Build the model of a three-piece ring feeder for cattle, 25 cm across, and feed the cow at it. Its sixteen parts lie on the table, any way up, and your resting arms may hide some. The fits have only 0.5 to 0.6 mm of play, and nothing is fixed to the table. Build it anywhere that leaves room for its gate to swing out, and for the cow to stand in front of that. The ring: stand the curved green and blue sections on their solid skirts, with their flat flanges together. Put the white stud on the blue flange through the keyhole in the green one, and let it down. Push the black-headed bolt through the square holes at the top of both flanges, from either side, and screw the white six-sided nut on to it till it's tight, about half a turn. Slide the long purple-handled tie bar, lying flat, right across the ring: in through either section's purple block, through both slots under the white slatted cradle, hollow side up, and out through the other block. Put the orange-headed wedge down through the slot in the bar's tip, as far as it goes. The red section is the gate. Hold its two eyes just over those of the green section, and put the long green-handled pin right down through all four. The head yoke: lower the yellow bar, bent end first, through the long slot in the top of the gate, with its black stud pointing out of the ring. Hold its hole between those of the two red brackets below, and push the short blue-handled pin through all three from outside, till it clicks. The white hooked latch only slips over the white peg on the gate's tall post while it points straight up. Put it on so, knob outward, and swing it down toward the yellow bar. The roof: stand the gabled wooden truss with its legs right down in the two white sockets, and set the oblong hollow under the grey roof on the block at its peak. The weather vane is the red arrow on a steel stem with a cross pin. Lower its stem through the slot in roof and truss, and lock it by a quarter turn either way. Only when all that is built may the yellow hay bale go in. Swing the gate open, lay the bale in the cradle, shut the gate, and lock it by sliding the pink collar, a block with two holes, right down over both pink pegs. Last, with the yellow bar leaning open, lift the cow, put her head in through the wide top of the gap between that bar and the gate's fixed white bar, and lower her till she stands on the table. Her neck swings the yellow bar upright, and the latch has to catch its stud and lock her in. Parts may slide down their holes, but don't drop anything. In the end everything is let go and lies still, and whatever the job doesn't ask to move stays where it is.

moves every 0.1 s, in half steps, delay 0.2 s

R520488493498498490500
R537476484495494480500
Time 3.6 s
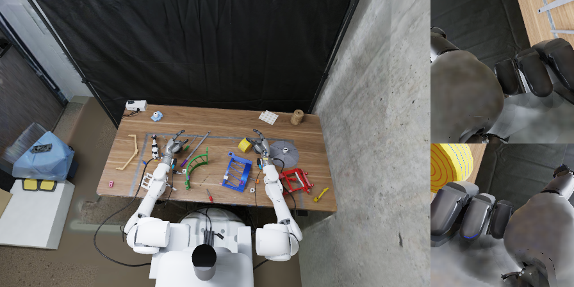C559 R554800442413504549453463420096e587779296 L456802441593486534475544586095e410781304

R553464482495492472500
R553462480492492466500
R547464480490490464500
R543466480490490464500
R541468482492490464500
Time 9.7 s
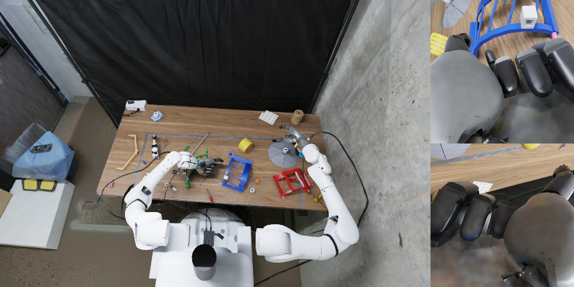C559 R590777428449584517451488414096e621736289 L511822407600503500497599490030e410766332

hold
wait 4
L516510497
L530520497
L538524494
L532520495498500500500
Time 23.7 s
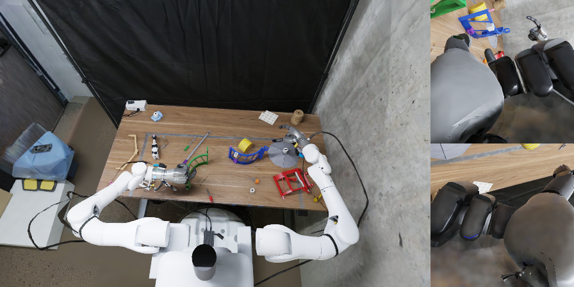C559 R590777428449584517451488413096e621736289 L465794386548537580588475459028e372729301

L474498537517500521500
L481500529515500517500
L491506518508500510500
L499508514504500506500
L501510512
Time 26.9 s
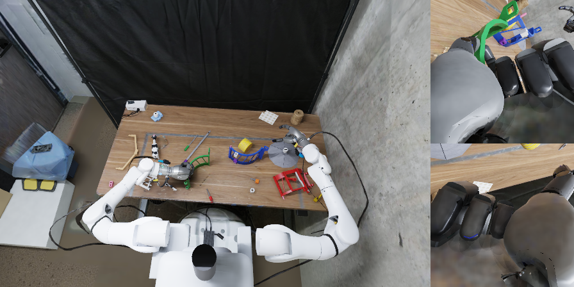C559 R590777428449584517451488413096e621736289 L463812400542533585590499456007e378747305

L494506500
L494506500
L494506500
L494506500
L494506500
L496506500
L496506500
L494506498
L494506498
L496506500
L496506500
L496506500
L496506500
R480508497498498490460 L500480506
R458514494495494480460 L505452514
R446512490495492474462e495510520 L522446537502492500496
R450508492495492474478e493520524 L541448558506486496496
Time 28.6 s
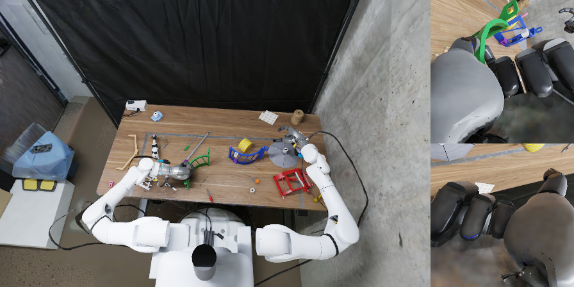C559 R587779427454588515451489413053e621736291 L463810400540536584590500457007e379747306

R450504494493492480492 L546460554506488494496
R450504496493490476500 L550470554504490494496
R450508496493490468500 L551480562504488494496
R460504496495492480500e489516533 L538480542504494494496e517510531
R456504496495492480500e486518539 L523500523e511504522
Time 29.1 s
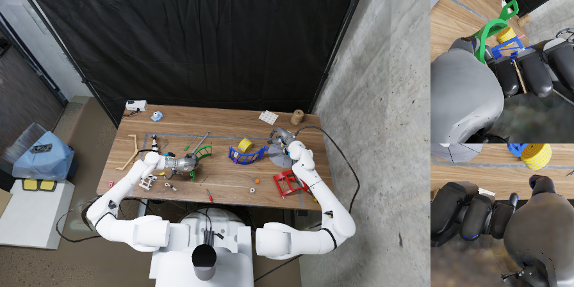C559 R578782425478597506455495411029e620737298 L471805414530534589595500469007e382750311

R458510496491492470500 L511522518504500500496
R444508495490488466500 L509518512
R442508495490486466500 L512498503
R444510493490486466500 L508486504
R444512493488488464500 L506486504
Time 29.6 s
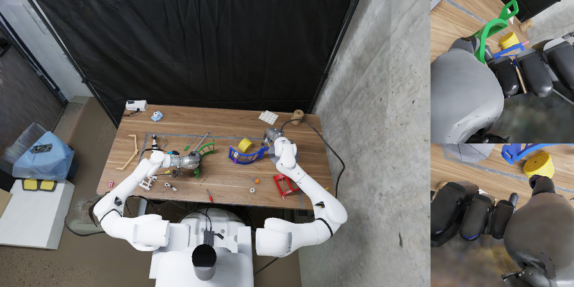C559 R569784424504600499461500408029e615738311 L474809417529533590595500469007e385753315

R446514492488488464500 L506486504
R446514494488488466500 L506486504
R450514494488488464500 L506490502e496488506
R450514494490488464500 L504492502e494486506
R448516492490488464500e448424588
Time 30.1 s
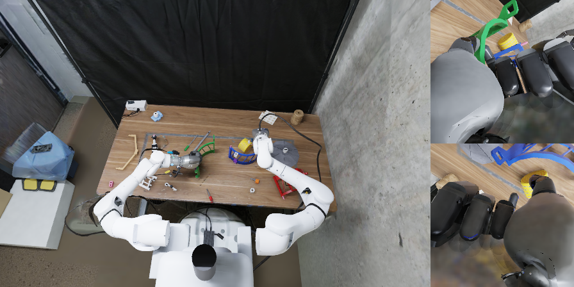C559 R557787422535593491470502405029e606735329 L475808417529532590595498469007e385752315

R450518492488490462500e437372603
R458512496490488456500e409356606
R458510498492488452500e382368597
R464508500494488456500
R470506503498490466500
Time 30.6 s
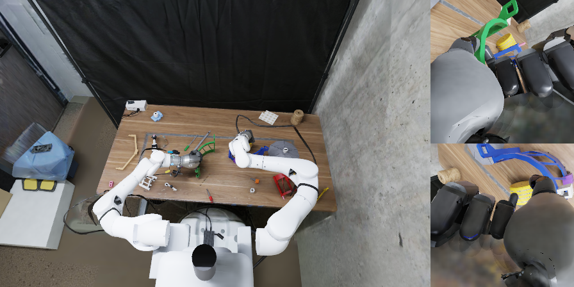C559 R543793418561578486478499402029e590720347 L474807417530532590595499469007e384751316

R474512499497496478500e419466528
R482506499497498486500
R492504504502498492500
R500512502 Le496488504
R502518498e480488505 Le496488506
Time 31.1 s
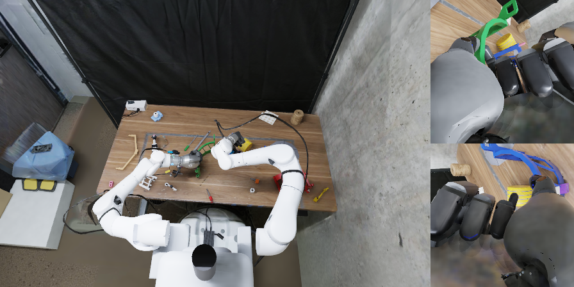C559 R537796418574566487483500401029e571709357 L474807417530532590595499469007e384751316

R502518498500498498500e478484505
R502508502
R500510500
R500514498
R500510498e484494503
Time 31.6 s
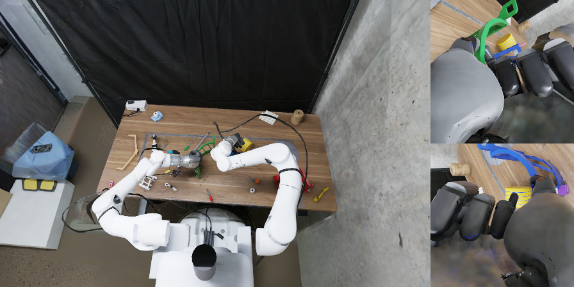C559 R537799417575565488484500401029e568708358 L474807417530531590595499469007e384750316

R500504500e484490503
R498494504
R498496504
hold
hold
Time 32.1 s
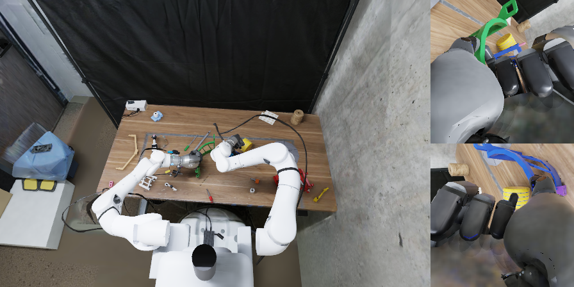C559 R537801417575565488484500401030e566707358 L474807417530532590595499469007e384750317

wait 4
L502508498498500498496
L504514498496500496496
L504514498
L506514496
L504516498496502498496
L504514496
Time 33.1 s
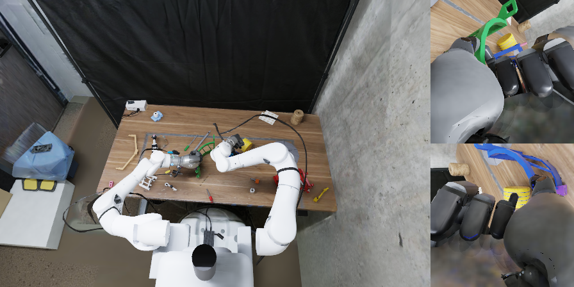C559 R537801417575565488484500401030e566707358 L474809418530532590595497470007e384751317

L504510498
L504508500
L504508500
L504504498e498494504
L504502498e498492504
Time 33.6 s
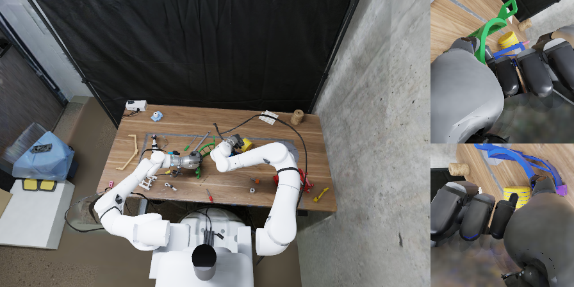C559 R537801417575565488484500401030e566707358 L474812417530534589595496469007e385751317

hold
hold
hold
hold
R510514500500500498500
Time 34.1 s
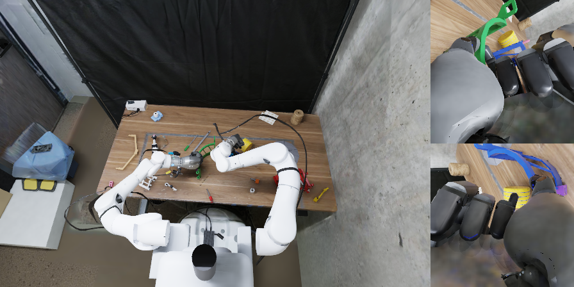C559 R537801417575565488484500401030e566708358 L475812417531534589595496469007e385751318

R520530499
R524538495
R522536493498502498500e500516500
R516526495e496508500
R512518497
R510516498
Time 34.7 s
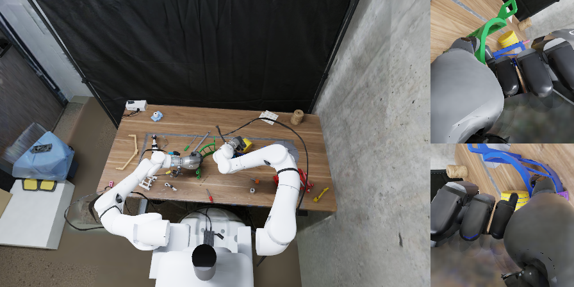C559 R541807417576564488484500401030e567711358 L475812417531534589595496469007e385751318

R510518496
R508516496
R510514496
R510514498
R508514498
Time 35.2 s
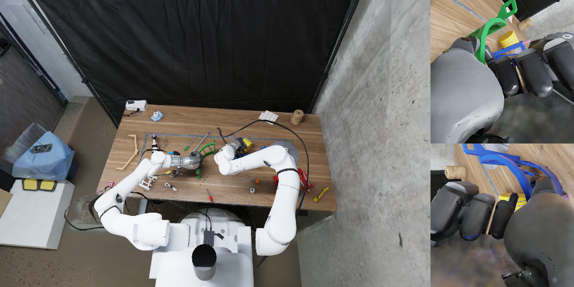C559 R543810417576564488484501401030e567712357 L475812417531534589595496469007e385751318

R506510496500500500470
R504506498500500500470
R502504498500500500494
R500504496
R500504496
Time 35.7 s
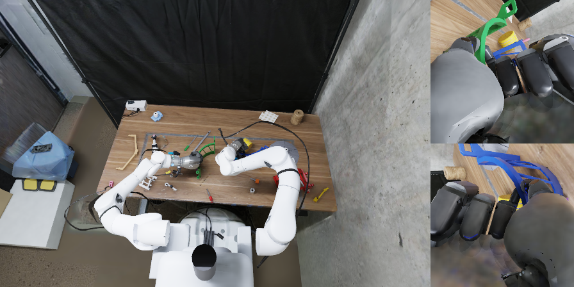C559 R544811417576564488484501401006e568713357 L475812417531534589595496469007e385751318

R500504496
R500504496
R500504498
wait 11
R500474502
R500444506500498502497
R499418528508484502497
R496410546514472503497
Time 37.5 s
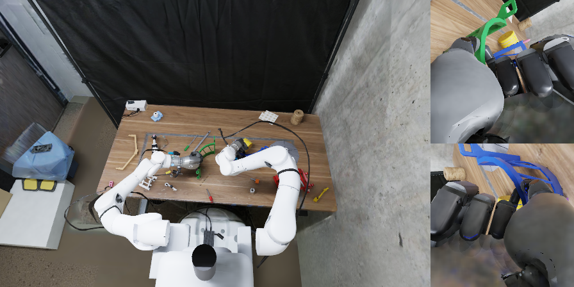C559 R545808416576563488484499401006e571710356 L475812417531534589595496469007e385751318

R498420544516466503497
R504430540516468505497
R504440536518468505497
R506444534520468507497
R505450530520470509497
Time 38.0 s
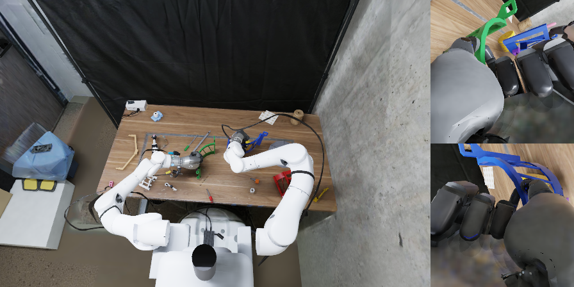C559 R544791426573566518512513402006e585700351 L475812417531534589595496469007e385751318

R507452528520472509497
R505454526522472509497
R507456526522472509497e568514445
R509460524522474507497e560518445
R509462526524476507497
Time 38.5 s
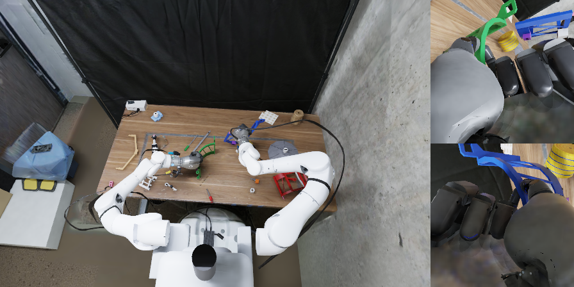C559 R543781433559564549538532413006e601699340 L475812417531534589595496469007e385751318

R505466524524474503497
R509466526524474499497
R509466526524474497497
R509464528524474495497
R505466528524472491497
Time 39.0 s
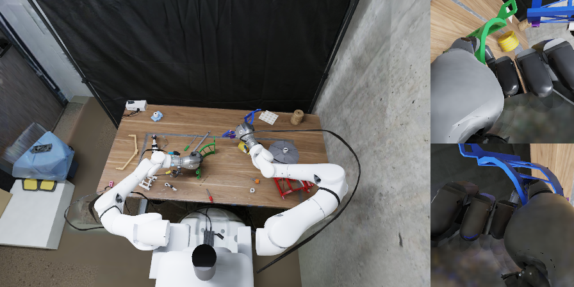C559 R542773438541553574556549434006e611702330 L475812417531534589595496469007e385751318

R505468530521472487497
R501488520517472485497
R499502512513470485497
R500518498507468484497
R504524492505468482497
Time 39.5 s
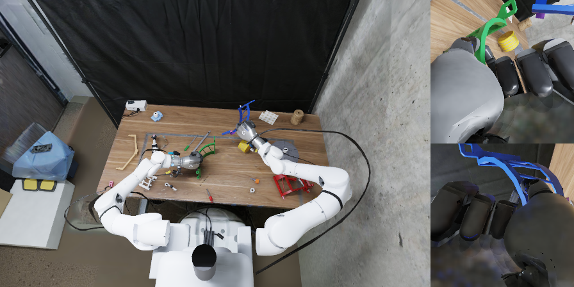C559 R540770441522537590576551460006e613703327 L475812417531534589595496469007e385751318

R506522492505470482497
R506520494505470482497
R506522492503468482497
R506522490501468482497e494498508
R506522490499470480497e491496512
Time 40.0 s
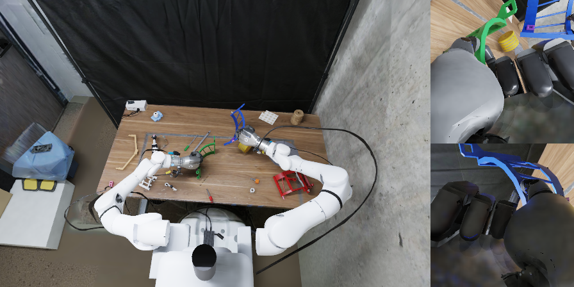C559 R540779437500534594591538487006e612702328 L475812417531534589595496469007e385751318

R504520492497470480497
R502520490495470480497
R504520492495470480497
R503524488493472480497
R503528488491472480497
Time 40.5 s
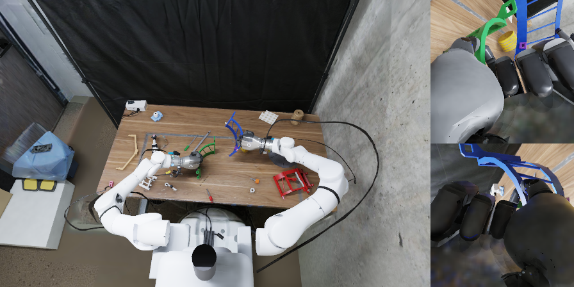C559 R540787431479540589597522513006e608701333 L475812417531534589595496469007e385751318

R501534482489472478497
R499538482489472478497
R497542478487474479497
R495544478487480481497
R495526488493488488497e485512515
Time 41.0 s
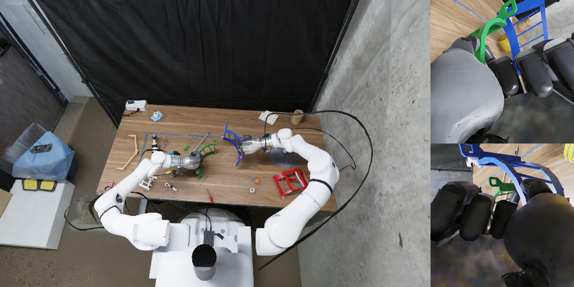C559 R540798424467555577593507535006e600700341 L475812417531534589595496469007e385751318

R494522490494490492497e490516510
R488518493494492496497
R486516493494492496497
R490512494496494496497
R488506501
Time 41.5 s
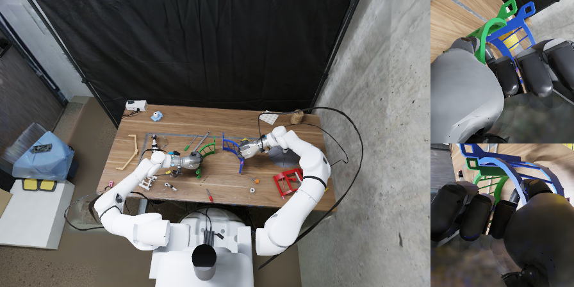C559 R539806420465563569590503544006e595702345 L475812417531534589595496469007e385751318

R484502503
R482500503500498502497
R480500501
R482500505
R482498505
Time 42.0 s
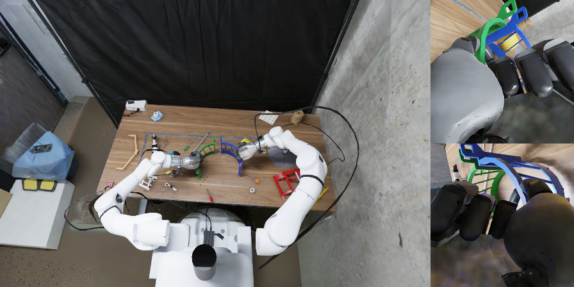C559 R536808418464565567589503546006e593704347 L475812417531534589595496469007e385751318

R486496505
R490494504
R494492506e504508498
R494492506e504508498
R494492508
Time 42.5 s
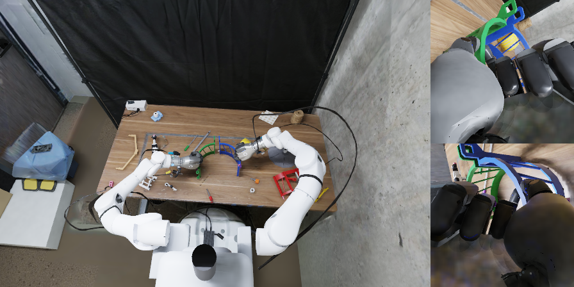C559 R534809418464565567589502546006e592704347 L475812417531534589595496469007e385751318

R494492506
R498494504
R500496504
R500496504
hold
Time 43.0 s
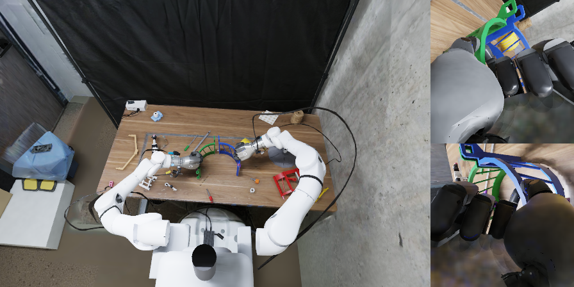C559 R534808419463564567589503546006e593705347 L475812417531534589595496469007e385751318

hold
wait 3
R498502500498502506497
R496502498500506510497
R496504496500504506497
R496504494
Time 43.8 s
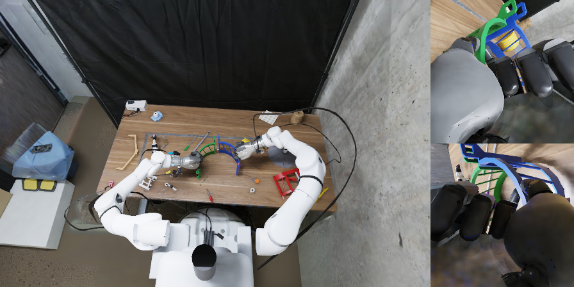C559 R533808420463563568590505544006e593706347 L475812417531534589595496469007e385751318

R496502496
R496502496
R498502498
hold
hold
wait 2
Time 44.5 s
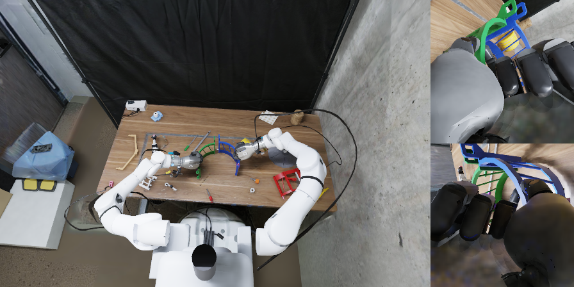C559 R533808419463563568590506543006e594706346 L475812417531534589595496469007e385751318

R492500498
R488500499
R484500499500500502497
R484498499
R488500499
R488500499
R486500501
